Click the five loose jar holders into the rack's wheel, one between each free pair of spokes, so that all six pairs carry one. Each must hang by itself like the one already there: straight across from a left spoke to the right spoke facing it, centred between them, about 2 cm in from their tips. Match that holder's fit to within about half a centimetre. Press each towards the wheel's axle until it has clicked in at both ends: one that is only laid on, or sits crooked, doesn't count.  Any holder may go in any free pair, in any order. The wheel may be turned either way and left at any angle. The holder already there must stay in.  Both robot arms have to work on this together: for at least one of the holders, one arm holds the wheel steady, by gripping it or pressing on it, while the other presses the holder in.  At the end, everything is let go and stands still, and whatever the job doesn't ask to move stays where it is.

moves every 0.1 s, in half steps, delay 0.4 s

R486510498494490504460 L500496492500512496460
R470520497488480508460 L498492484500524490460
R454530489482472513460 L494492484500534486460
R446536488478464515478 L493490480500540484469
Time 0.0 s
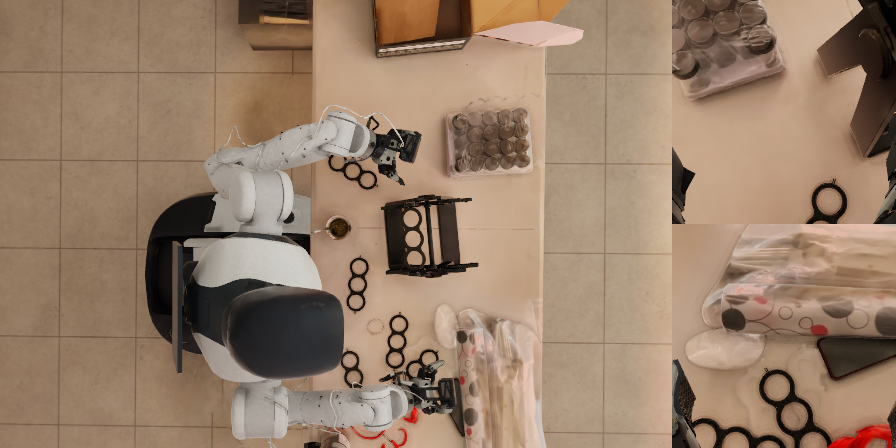C589 R567943142581557510512499401121e444937125 L543937291579558481474503403121e421925283

R439540484476462517491 L493490480500544484481e498470568
R435542484474460517500 L493488478499546482492e504466576
R436542486474460517500 L491492476502548484500
R436544486475460519500 L493492474499548482500
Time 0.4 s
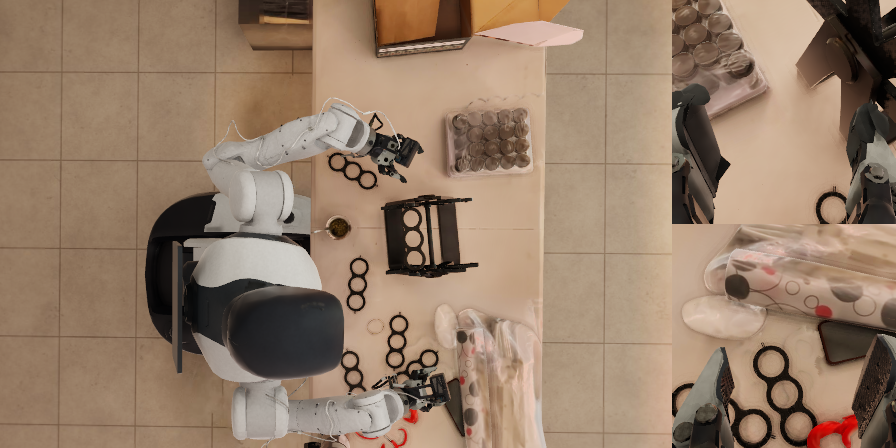C589 R559948142573565520534490406069e440934117 L542934286577550461451507413065e420923290

R434544486475458519500 L489496474502548484500e524382639
R436544486474458517500e492450434 L485498470502552484500e548382623
R436544486474460517500e496446436 L487500470502554484500e573406594
R432544488475458519500 L489502470502554484500e586436565
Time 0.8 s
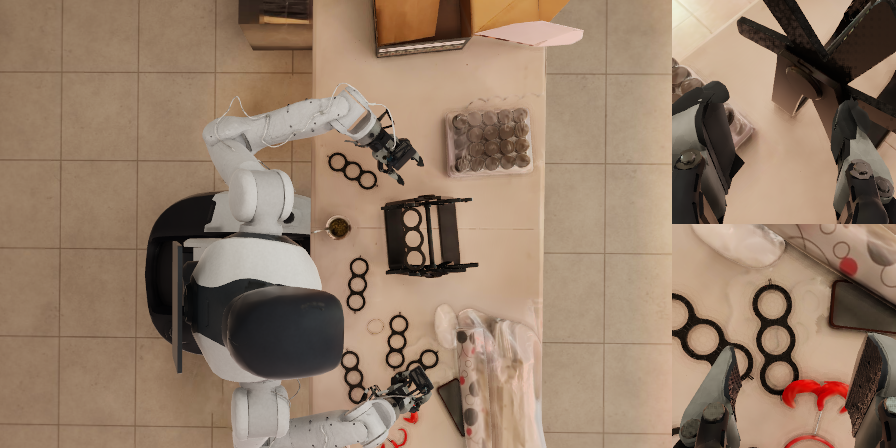C589 R545957140557578527562481424068e436927105 L542929280567537435427516434057e423912307

R432544490475458519500 L497502474502550484500
R434544488475458519500 L503502476499544482500
R434544490475458519500e528436443 L505502480500536484500e583466521
R434544488475458519500e536430443 L508504484500530488500e572472514
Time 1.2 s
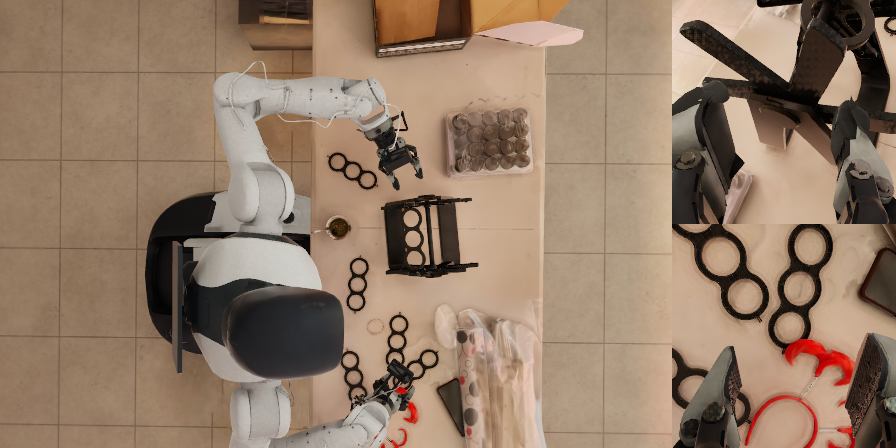C589 R532965137539588527584478451068e436917093 L539927273542529414410528465057e434895326

R434542486473456519500 L504506494502516496500
R434542490474456517500 L506502498
R442544492478460515500e530478485
R446546494480464515500e532484487 Le508470510
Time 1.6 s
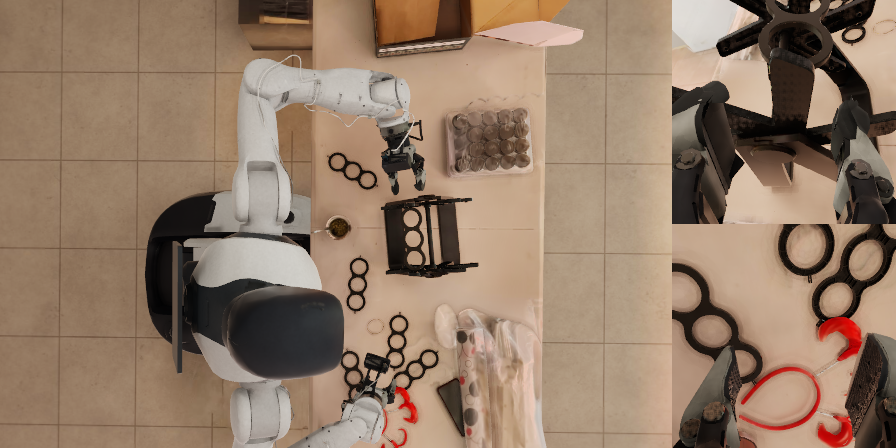C589 R518974135519596518597484483068e439908085 L538928268519525405408538491057e449890331

R460550489484474512500 Le510464512
R472554495490482508500 L498504504
R484550500494490504500
R490546504e520504501
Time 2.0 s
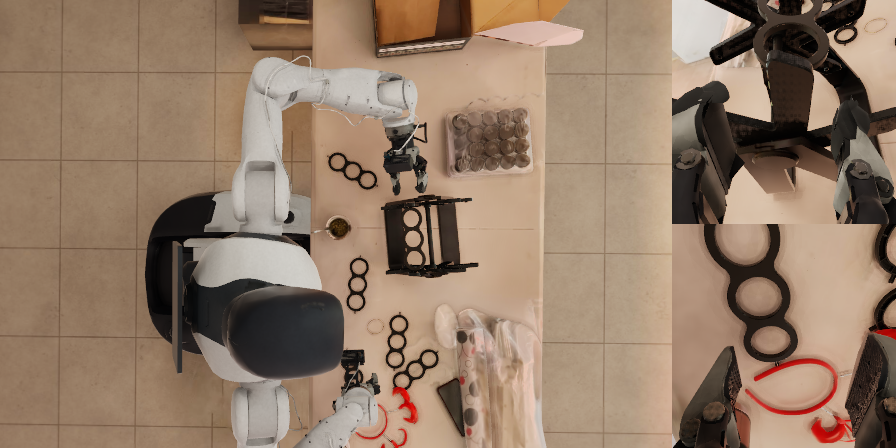C589 R507982134506600507599493510068e444904081 L539928268518524405408538492057e453888332

R496526504e524492493
R502506494 Le504488504
Le504488504
hold
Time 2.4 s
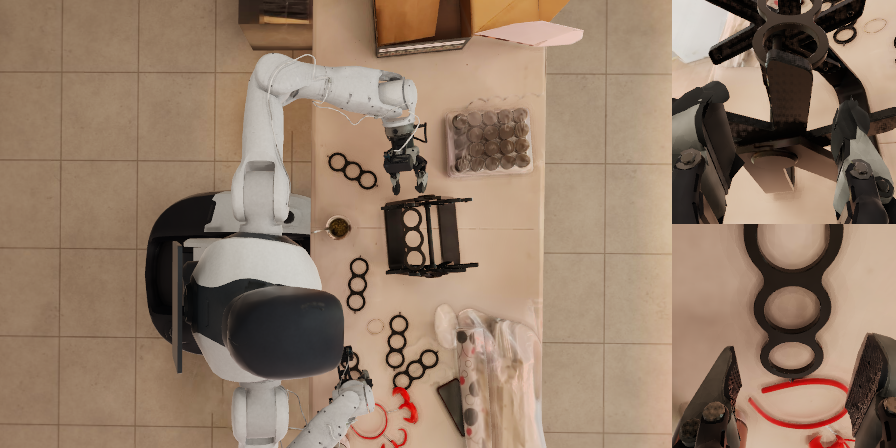C589 R502993133501600501598499522068e446906083 L539928268518525405408538493057e454884333

hold
hold
hold
R500518494 L502508484500498498500
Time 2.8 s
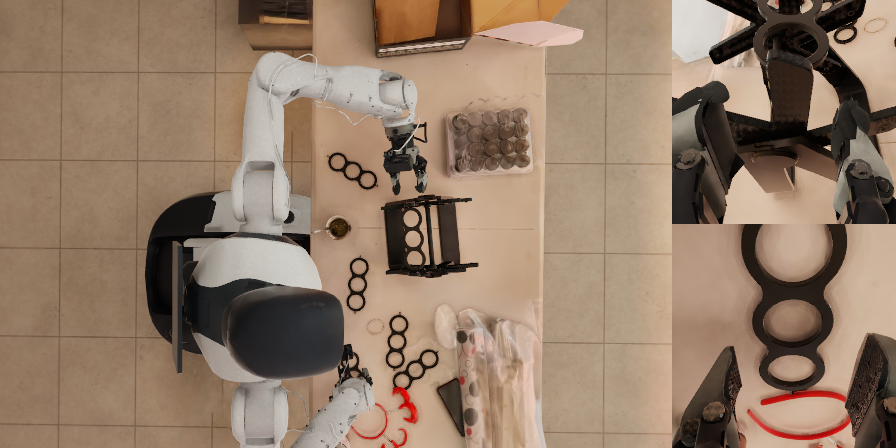C589 R502994133501600500597499522068e448906082 L539928268518525405408538492057e454883333

R500536490 L501514470
R496540494 L497514462500502498500
R494536500e522498497 L501510466
R496524502e528488493 L501504476e508500500
R502512496 L500502484e508490502
R504504500500500500460 L500502494500500500465
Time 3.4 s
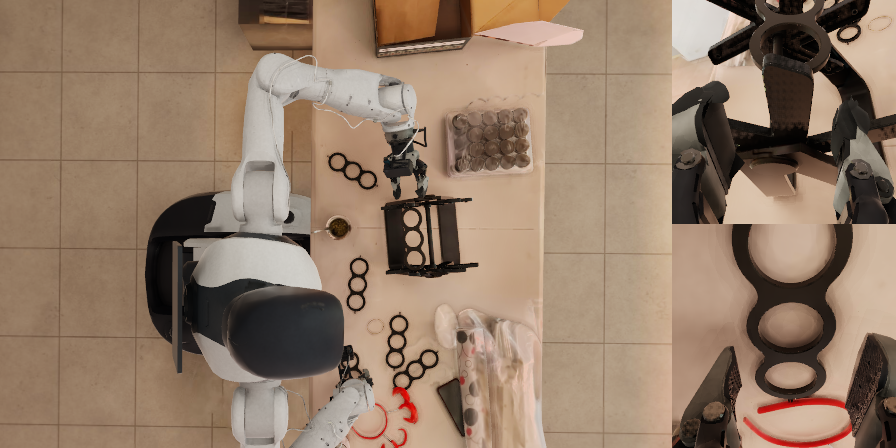C589 R503998131501600500597499522068e448906083 L539930265519526405408539492057e454884333

R500502502500502500460 L500500498500500500465
R502500502500502500460 L498500500500500500478
R500500502502500500460 L498500498500500500492
R500500502502500500460 L498500498500500500492
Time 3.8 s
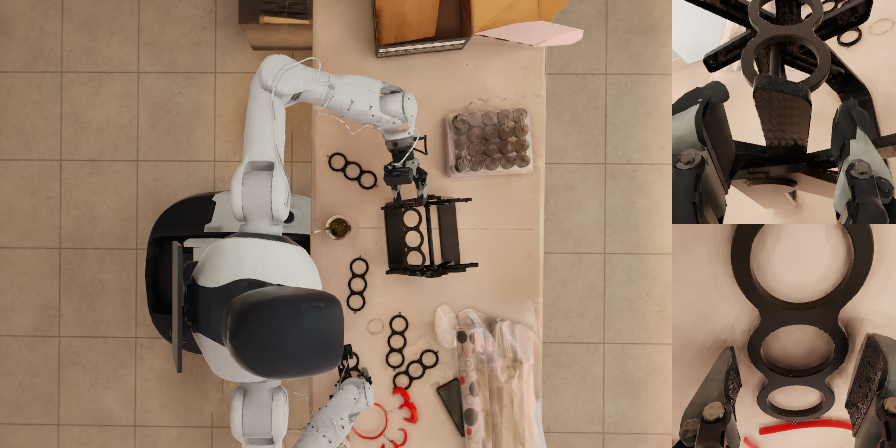C589 R502999131500600500597500522061e451906082 L540931261519525405408539492051e456885333

R500500502500500500460 L500500498500500500492
L500500500
hold
hold
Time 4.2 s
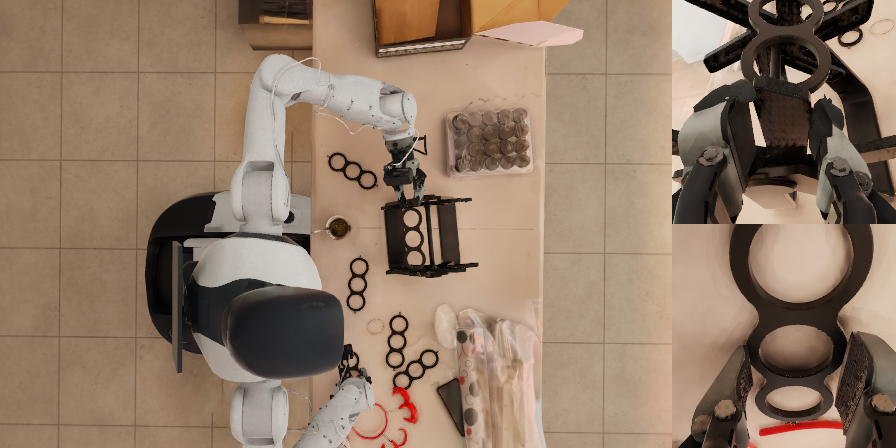C589 R502999131500600500598500522054e451906082 L540931260519525405409540492030e456885333

hold
R502470504 L492504498500500490490
R506440508 L486508498501502482490
R528412515500500496490 L476514497503502472490
R543398525500502492490e534468485 L472520497503500464490
R563394542502502488490e550484496 L470524497503500462490
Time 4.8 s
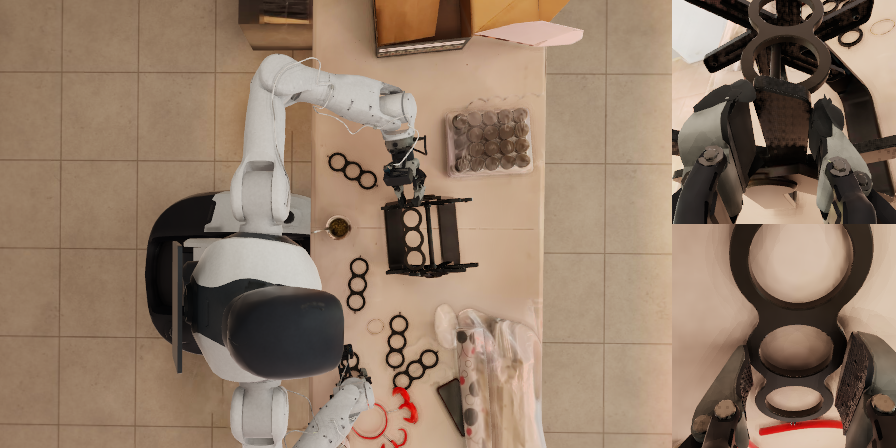C589 R502999132499600500598501522054e452905082 L539932260521525405410543492030e455884333

R573398548502502488490 L472526497503502464490
R582398560504502488490 L474528497503502464490
R584398563502502488490 L476530497501502462490
R584398563502504488490e628426508 L480532497501500462490
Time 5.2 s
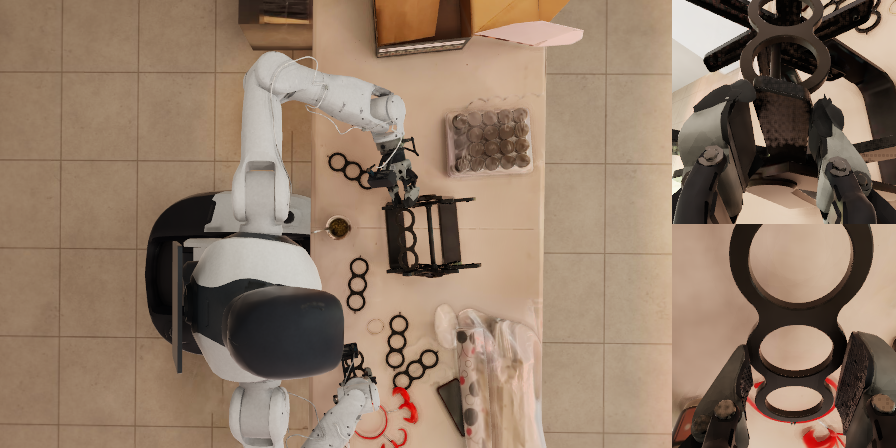C589 R508982137502600500598498520054e458902081 L535936260526522406424564493030e452883334

R590392555500502486490e628404512 L482532497503500464490
R592386557500502484490e619400526 L484532498503500464490
R586388561500504484490 L488534498501500462490
R572392568500504486490 L492530498501500470490
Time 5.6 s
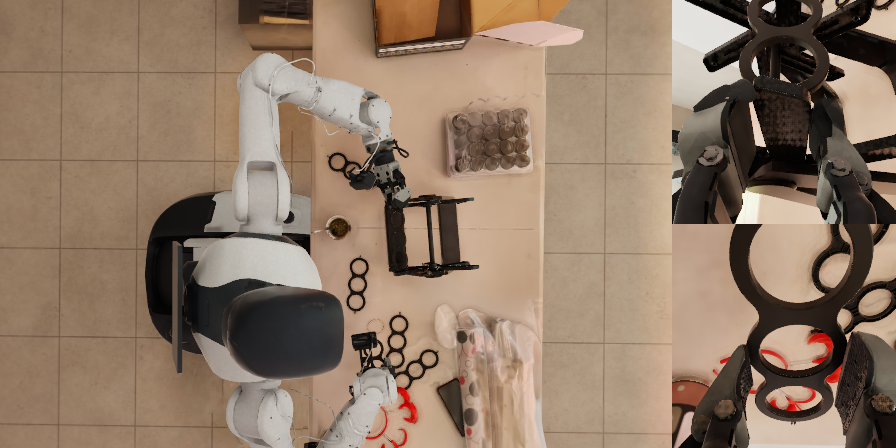C589 R522963150506600503598493517054e474898084 L530942260531516406446584496030e449885333

R562396572500502488490e582400556 L496522498501500478490
R556394576500502486490 L498512500500500488490
R552394578500504486490 L500504500
R539408589500502490490e552408576
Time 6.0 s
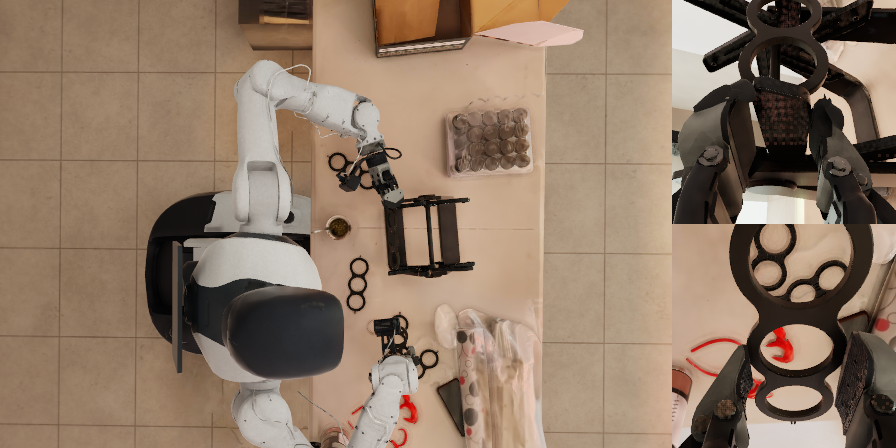C589 R535945161513599503598486514054e493882089 L528947260533510406467594498030e446891330

R533418591500502490490e545414585
R517442604500502492490
R503462614500502494490
R486482626
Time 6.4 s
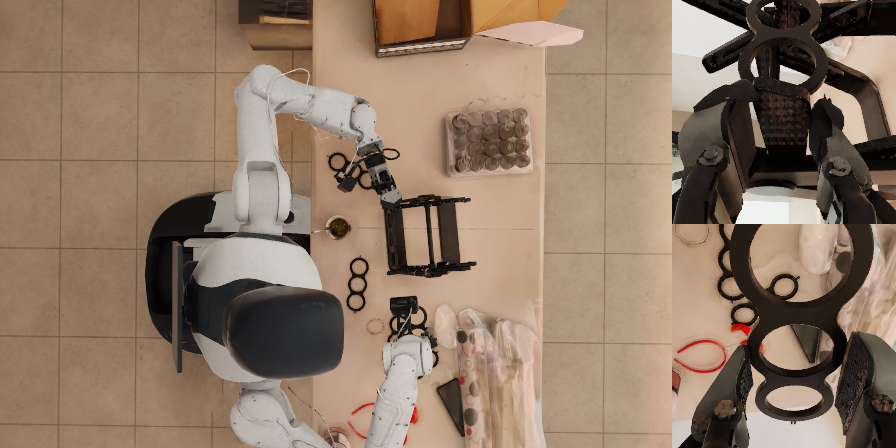C589 R545924178520598504597480511054e508865102 L528950260534507406474597498030e446895329

R480490633e522464623
R476496635e510464628
R482498629500500496490
R485508612
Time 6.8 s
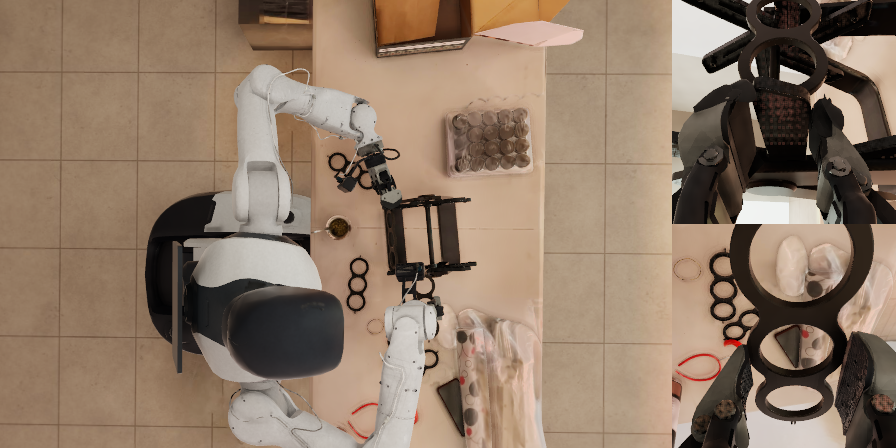C589 R547914203524597503597475509054e516853125 L528950259534507406474597498030e446895329

R487516598
R496526564e484488571
R501530540e485482546
R510514510
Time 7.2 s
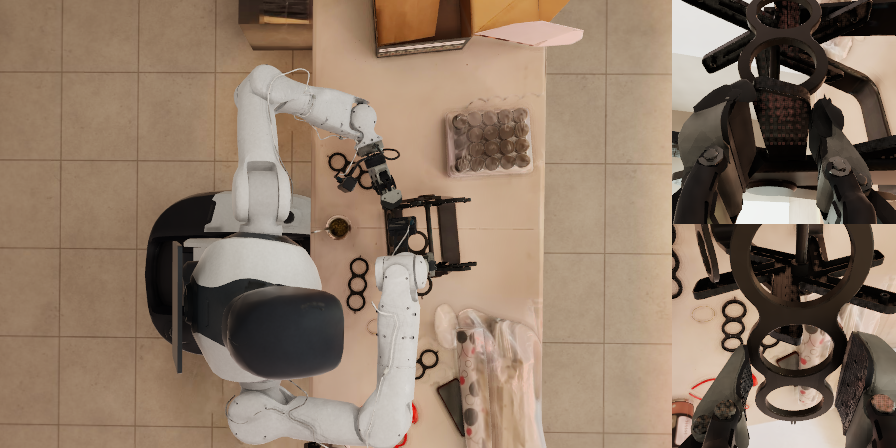C589 R542914227525597503596475510054e518848146 L528950259534507406474597498030e446895329

R504504502
hold
hold
hold
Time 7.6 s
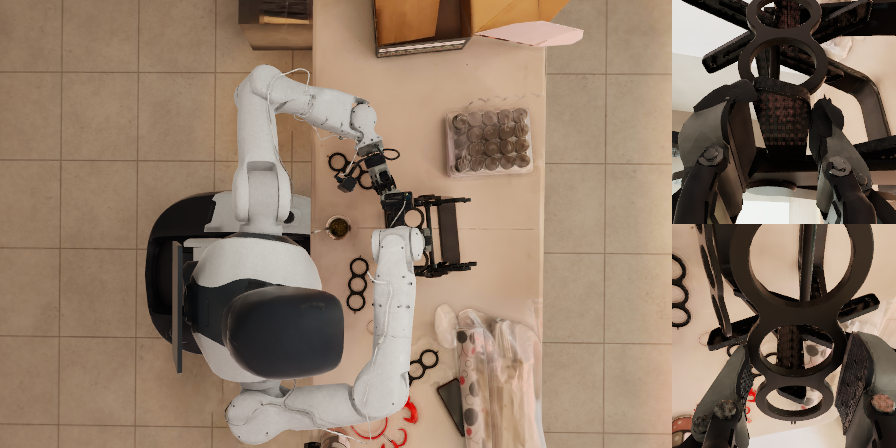C589 R541918239525597504596475510054e516847160 L528950259534507406474597498030e446895329

hold
R504516500500502498490
R506534498
R504542498
R504538500e494492510
R506530500e492484512
R512518496
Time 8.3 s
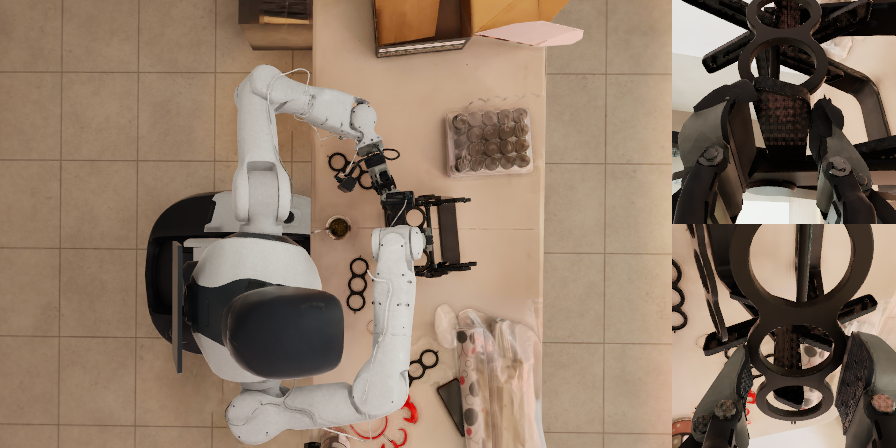C589 R542920239526596504596473509054e516847161 L528950259534507406474597498030e446895329

R508516498
R506516500498496500490
R504514500
R500514498
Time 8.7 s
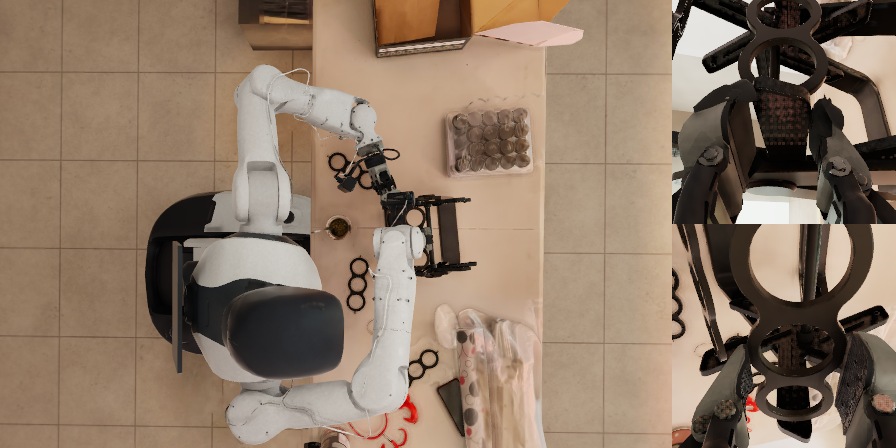C589 R543928239526597503596474509054e515848162 L528950259534507406474597498030e446895329

R498510496500504500490e496492504
R498504498502508500490e496488504
R500504498
R500504498500500500490
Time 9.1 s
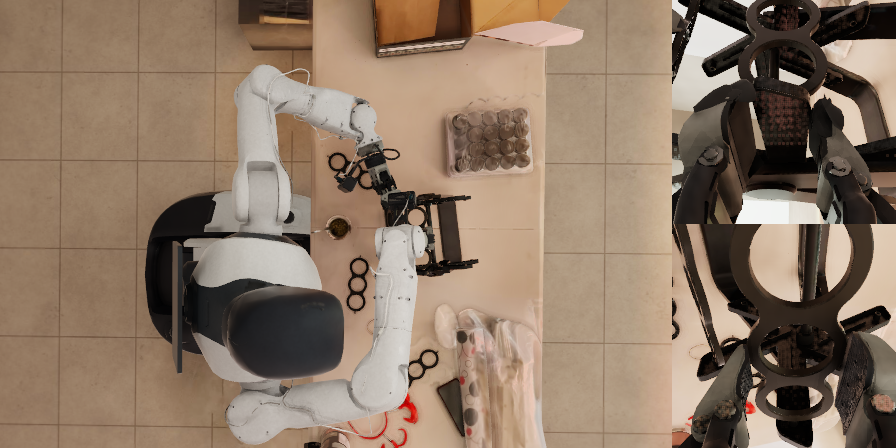C589 R544929239526596504596474510054e515848163 L528950259534507406474597498030e446895329

R500502498
R498498498
hold
hold
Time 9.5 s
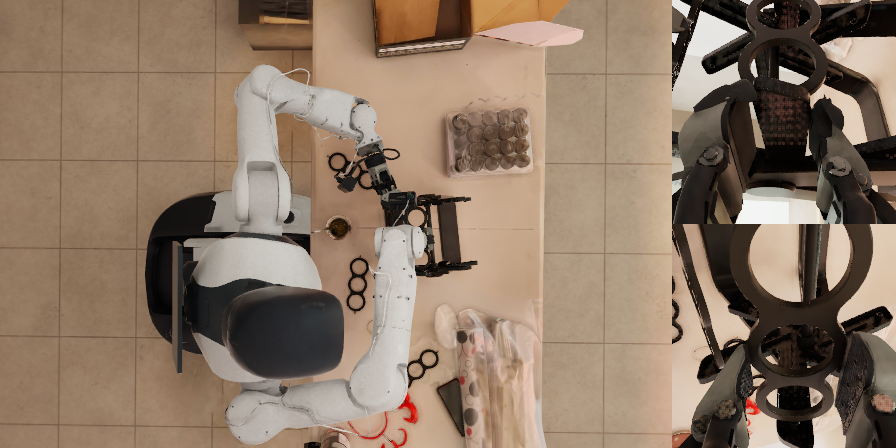C589 R544929239526596503596473508054e515847163 L528950260534507406474597498030e446895329

hold
hold
R500498500500500500514
R500498500500500500514
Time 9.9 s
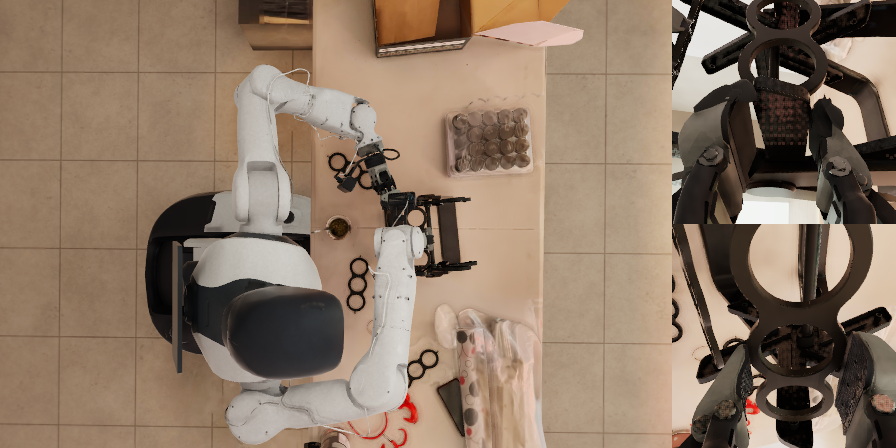C589 R544929239526596503596473508054e515846163 L528950259534507406474597498030e446895329

R500498500500500500512
hold
hold
hold
hold
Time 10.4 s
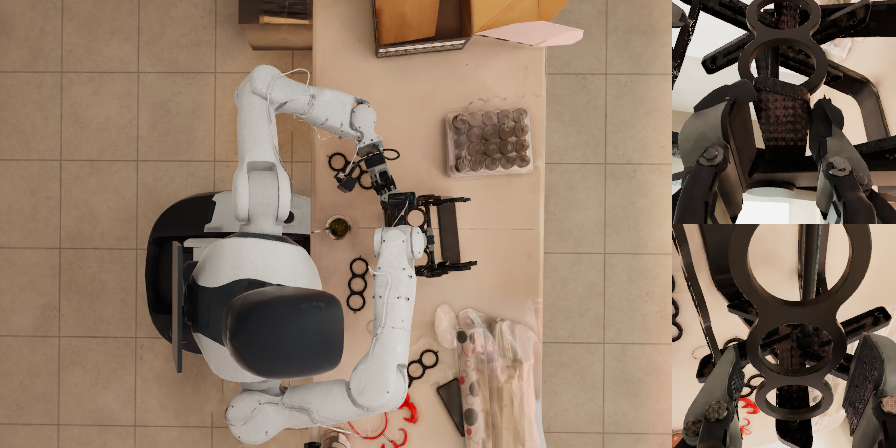C589 R544929239527596503596473508066e515846163 L528950259534507406474597498030e446895329

R494474496 L500500500500500500528
R488448494 L500500500500500500528
R491436476500500500500 L500502502502500502520
R495438456500500502500
R506454426500504504500 L495498520500500506500
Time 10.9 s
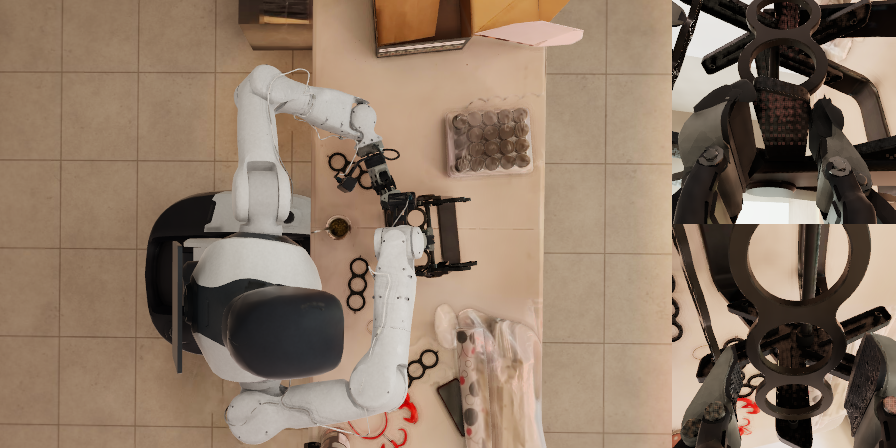C589 R543928238526597503596474508066e515845162 L528949259534507406475597498037e446895329

R513470406500504506500e491458414 L489494538500500510500
R519492387500506506500e489466404 L493486546501500522500
R522502379500508504500 L497478544499500532500
R508526382498506508500 L507468532497500542500
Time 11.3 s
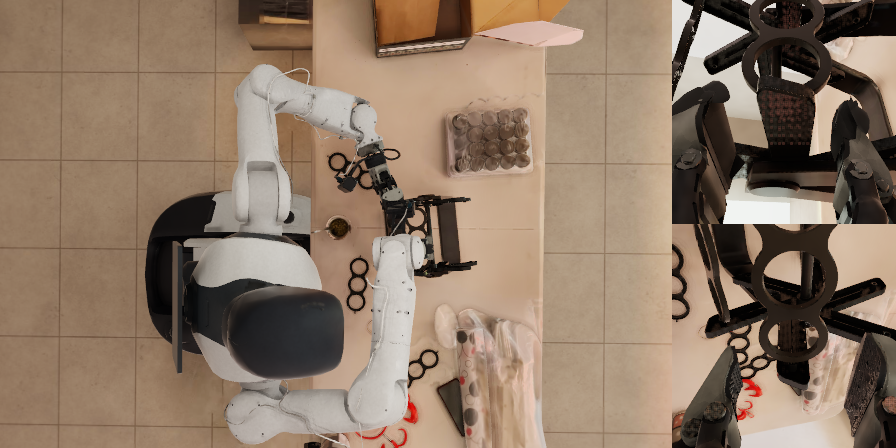C589 R542916230524597503597476507066e514839152 L527948260534507406473596497057e446893330

R499542390498506508500 L513462522498500550500
R485562398498506508500 L518458513498500550500
R475576403500506508500 L524458509497502548500
R469584403500506510500 L530462503498502550500
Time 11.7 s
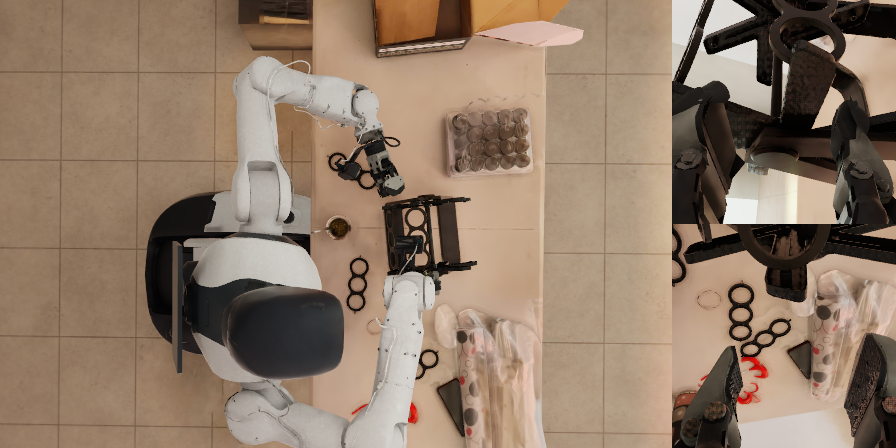C589 R545916207520598502598480503066e512835133 L528943269532512406452588495057e447885333

R467586403498506510500 L536462499496500550500
R469590411498506510500 L538466495497498546500
R471594417500506510500 L540468491497498544500
R478604431500508510500 L534472493497500536500
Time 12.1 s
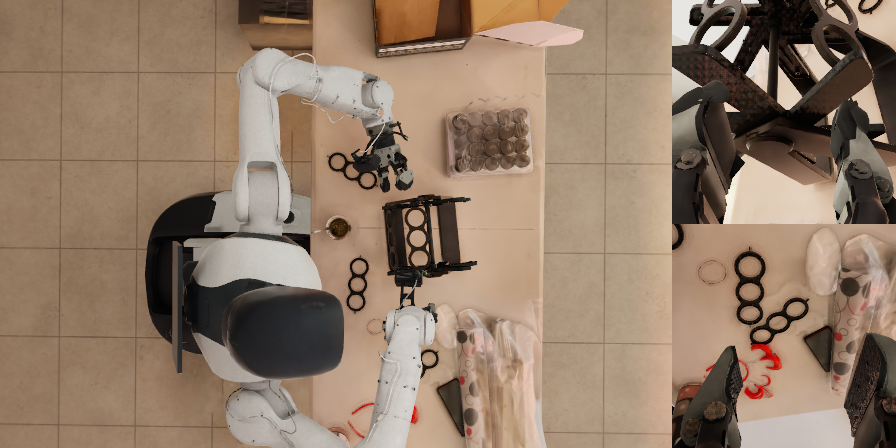C589 R542929186515599502599485499066e510840117 L532935270525521405422562493057e451878335

R480612443498508512500 L530478495497500528500
R485620454498506512500e508580484 L518490497498498516500
R489626460498506510500e510590490 L508496500
R487626470500508510500 Le508480506
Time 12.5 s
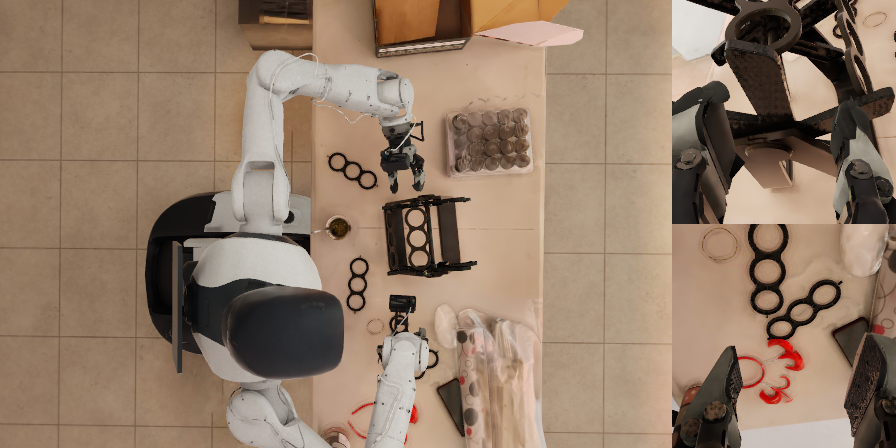C589 R538948170510599501599490495066e507849106 L539929269517526405406533492057e455881334

R489622472500506510500 Le510476506
R491610478498504508500 L498504502
R491598482498502506500
R494576492e502556512
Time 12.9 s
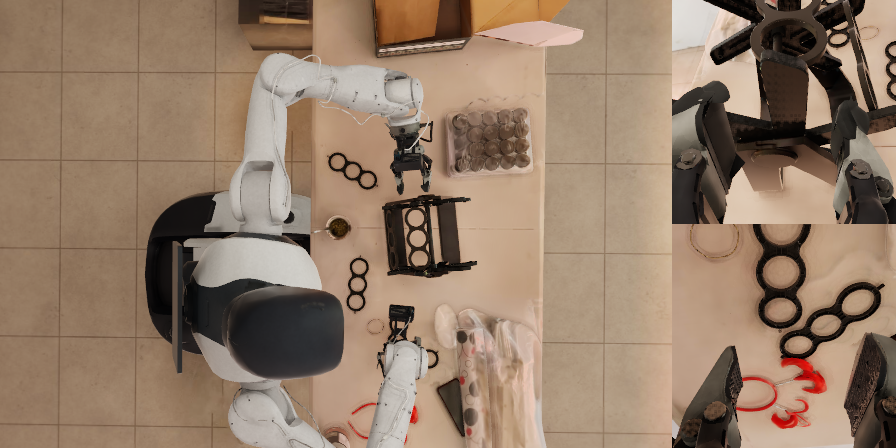C589 R537972162504600501599496491066e509863104 L542927268517526405404527491057e457883333

R494560494e498548508
R494532502 Le506488502
R496510502 Le506488502
hold
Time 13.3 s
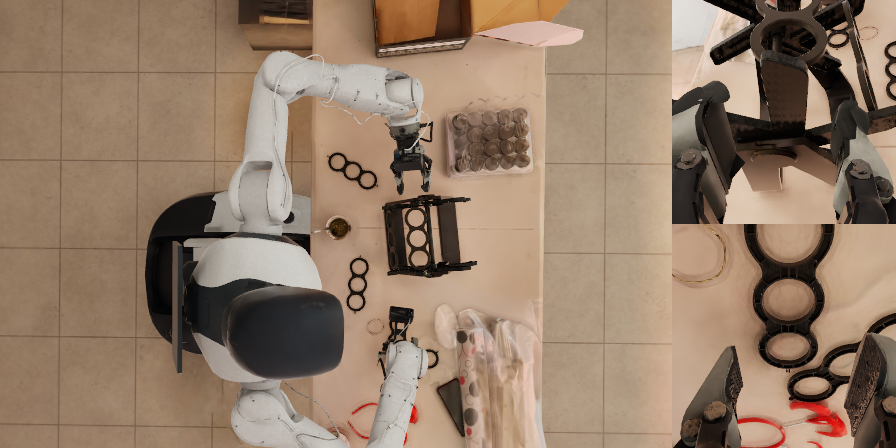C589 R536991159501600500599499489066e511874107 L541927268516526405404527491057e458880334

hold
hold
R498518502 L502506486
R498534500 L503512470
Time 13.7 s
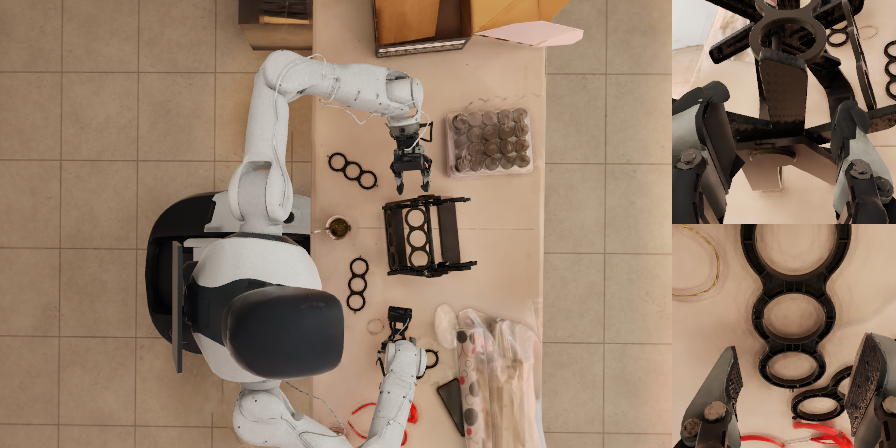C589 R536995159500600500599500489066e511878107 L541927268516527405404527491057e459879334

R494540498 L501510464
R494536496 L503508468
R496526498 L503506478
R498516498 L500502484
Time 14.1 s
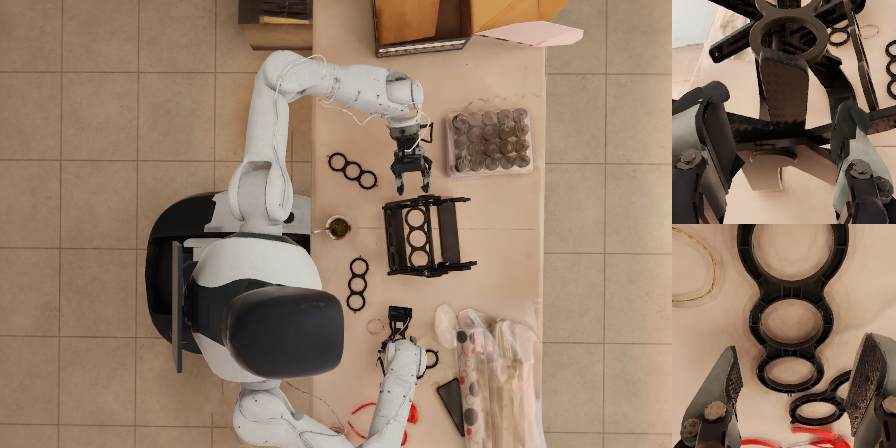C589 R536997159501600501599500489066e511880108 L542928266517527405404527491057e459880334

R498508498500502500460 L500502492498500500465e508490502
R498504498500502500460 L500502496498500500465e508490502
R498502498500500500460 L500502502502500500477
R496502498500500500460 L500500502500500500493
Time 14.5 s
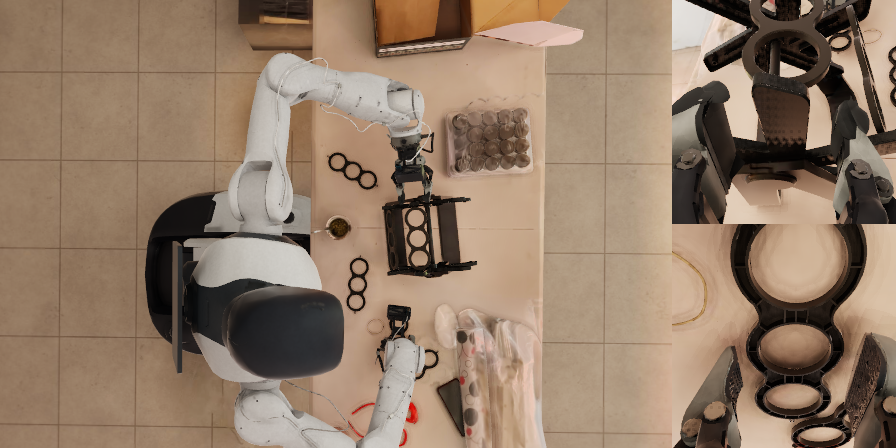C589 R536999159500600501599500489066e511883110 L542929261516527405404527491057e460882333

R496502498498500500460 L500500502500500500493
R498502498 L500500500500500500493
R498502498
R498502498
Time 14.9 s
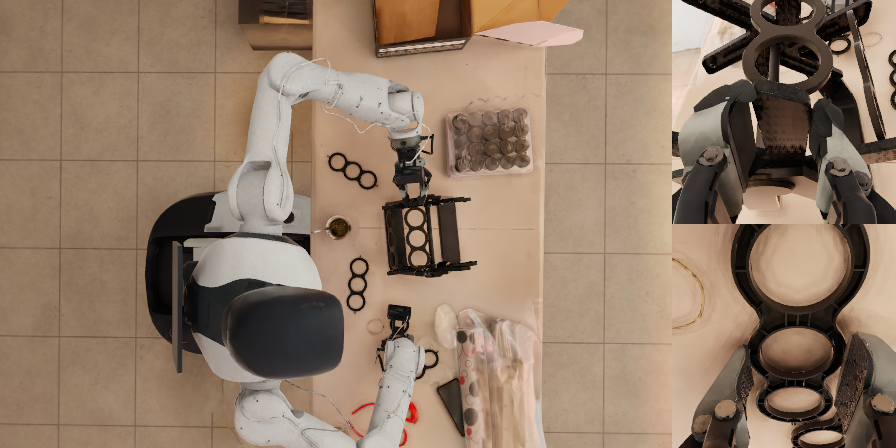C589 R536999159501600501599499489053e511883110 L542930261516526405404527491030e461881333

R498502498
R498502498
R498502498
R498502498
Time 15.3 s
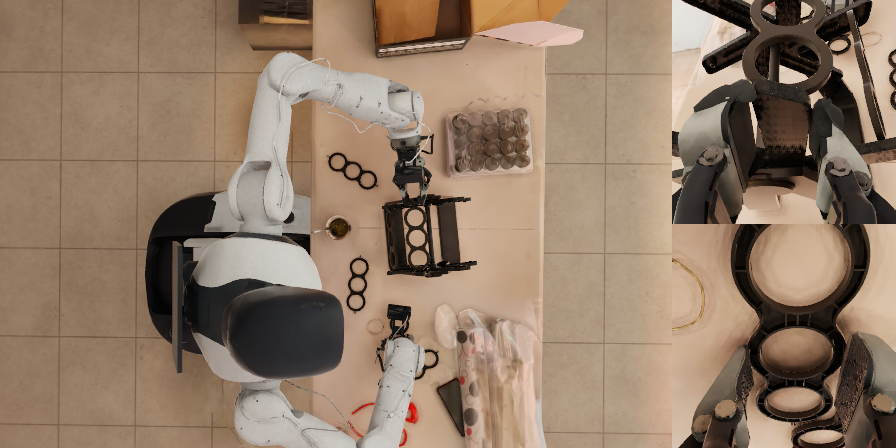C589 R536999159501600500599499489053e511882110 L542930261516526405404527491030e461881333

R498502498
R498502498
R498502498
R498502498
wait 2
R498502498
R498472500 L494504500502500490490
R500442502 L486508498503500482490
R512406514502498496490 L476512499503502472490
R521386523504498494490 L470516497503502464490
R527376535504496492490e489450474 L468520497503500464490
R531372543502494492490e491456482 L466522497503502464490
R530372549504494492490 L468524497503502464490
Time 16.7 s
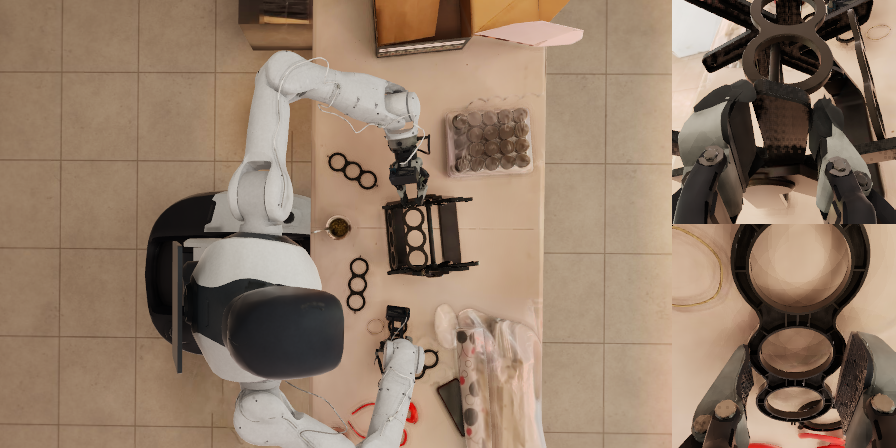C589 R534993159500600499599500489053e511878108 L540931261520526405409540492030e459879334

R532372549504494490490 L470526495503502464490
R531370547504494490490 L472528495503502464490
R532370549504494488490 L474530497501502464490
R532370549502494488490 L478532497501502464490
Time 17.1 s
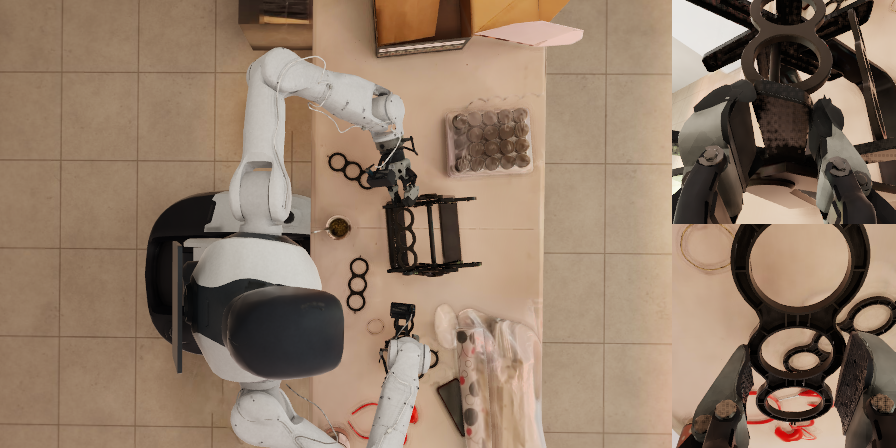C589 R538972165503600499600497492053e509869104 L535935261526522406422562493030e456876335

R530370549502492490490 L482532497503500464490
R532372551502492490490 L484534496503500464490
R532376551502494488490 L486536498503502464490
R520396565502494488490 L490530498501500470490
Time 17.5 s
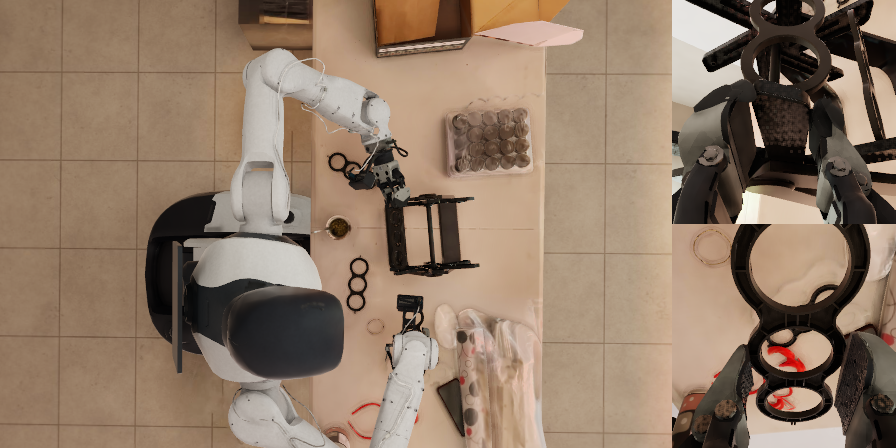C589 R543944174508600500600492495053e510856107 L530942260531516406445584496030e454879335

R512412578502494490490 L494524498501500478490
R497442598502492490490e508444580 L496514498500500488490
R491464612502494490490e509446596 L498506498
R484482619500492490490
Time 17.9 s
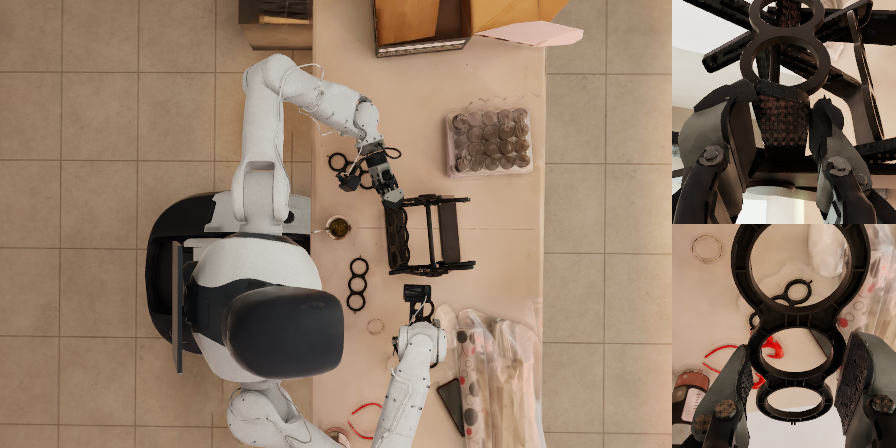C589 R548922185514599500599486499053e511846115 L528948260534509407469595498030e453884333

R482490625500494492490
R476494631502494492490
R474496629502492492490e492488618
R479504611502492494490e485490604
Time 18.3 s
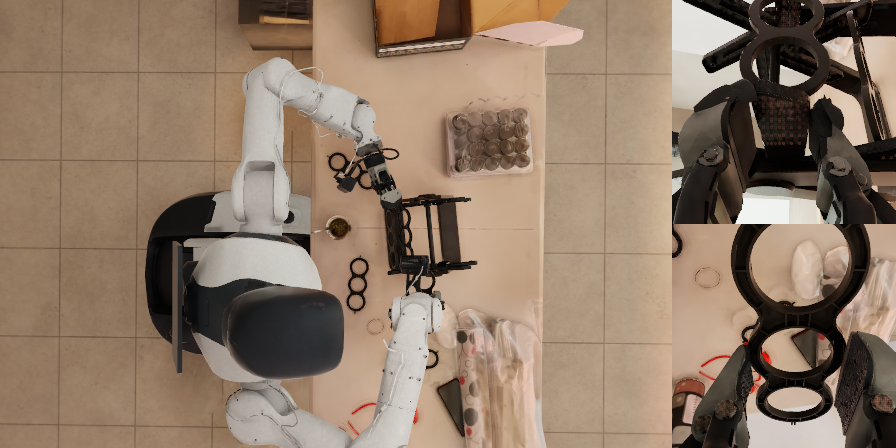C589 R546914206520598501598480503053e513838132 L528949260535507407474597498030e453887332

R491510590500496494490
R500518558
R499524538500498498490
R503516518
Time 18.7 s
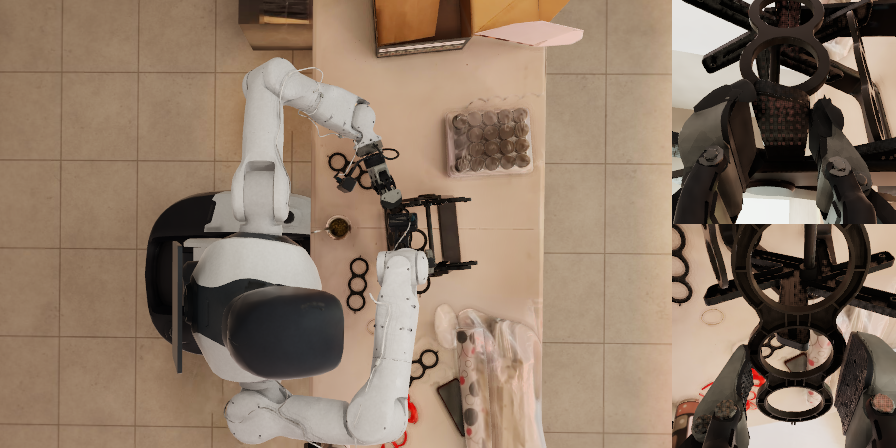C589 R541914231524597503597476508053e513837153 L528950260535507407474597498030e453888332

R498504508
hold
hold
hold
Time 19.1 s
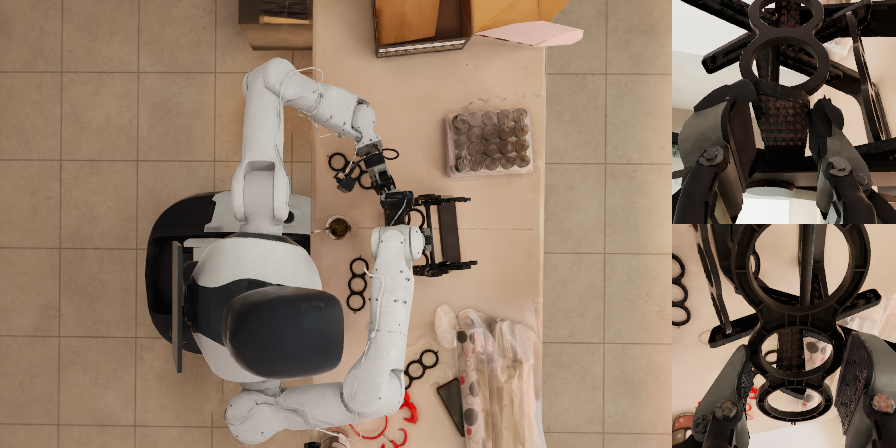C589 R541919239525597502596474509053e512839163 L528950260535507407474597498030e453888332

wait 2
R504514502502500498490
R506532502504500496490
R506542498
R506540496
R506530498
R504524500
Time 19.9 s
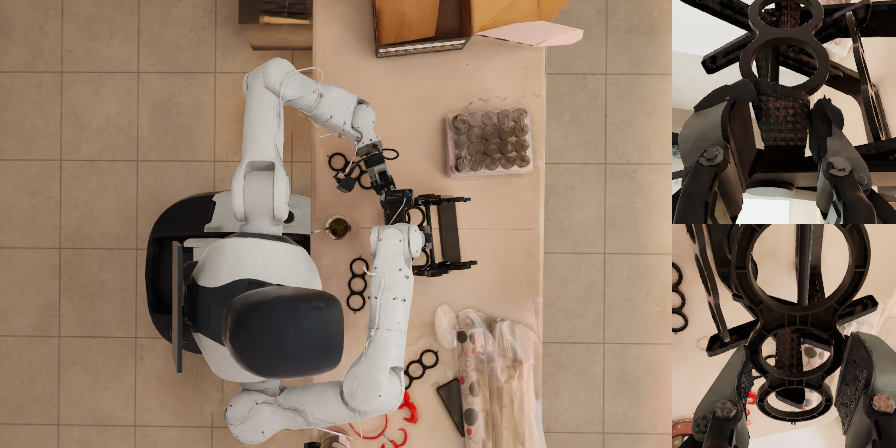C589 R542921241528596505596472508053e512840164 L527950259535507407474597498030e453888332

R504520500498498500490
R506520498498496498490
R506514500
R502512500
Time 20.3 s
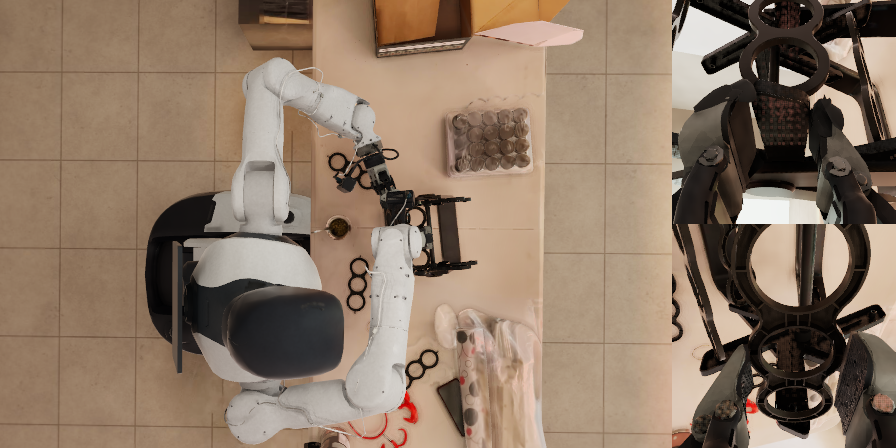C589 R543927240527596505596472508053e513843164 L527950260535507407474597498030e453888332

R500508498500504502490
R500504498500508502490
R500504498500504500490
hold
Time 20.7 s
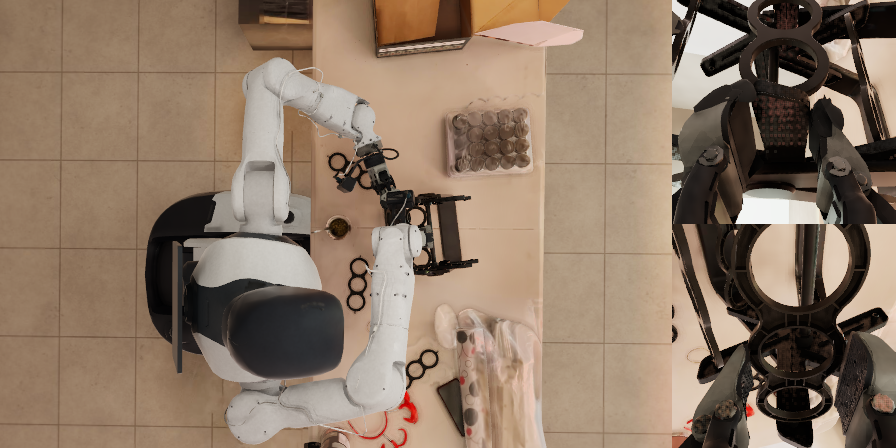C589 R544929240528596504595471510053e513844165 L527950260535507407474597498030e453888332

R500500500
R498496500
hold
hold
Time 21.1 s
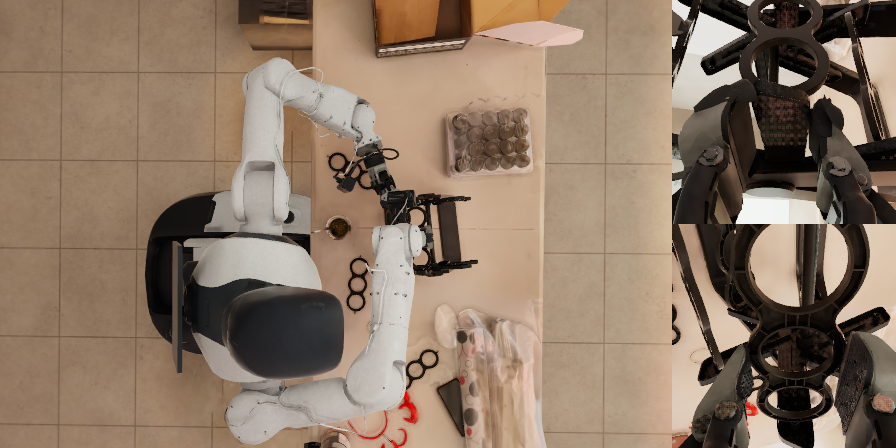C589 R544929240528596504596472508053e513844165 L528950260535507407474597498030e453888332

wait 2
R500498500500498500515
R500498500500498500515
R502498500500500500512
hold
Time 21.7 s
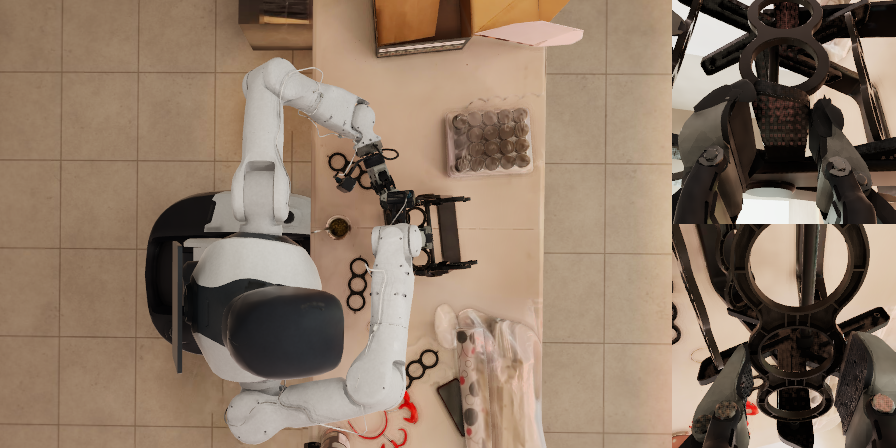C589 R544929240528596504596472508053e513844165 L527950259535507406474597498030e453888332

hold
hold
hold
R492476494 L502500502500500500528
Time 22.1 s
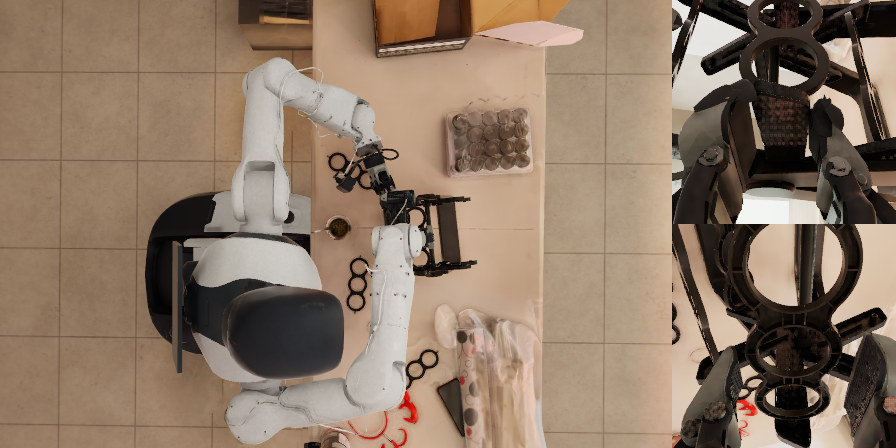C589 R544928240528596504596472508066e513843165 L527950259535507406474597498030e453888332

R484448490 L502500502500500500528
R489434470502508502500 L500500500502500500520
R496436450502516504500
R511456416504524506500 L493498520500500506500
R519474395504530508500 L489494540500500512500
